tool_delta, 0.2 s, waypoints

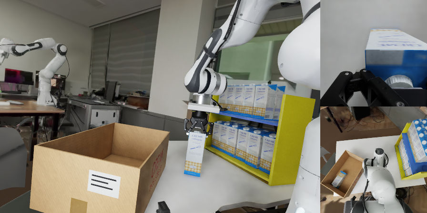R 202 199 807, 0 100 -7, -98 1 21, 67. Camera 359, 1 7 100, 99 -12 0

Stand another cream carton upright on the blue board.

R501491427499498492461
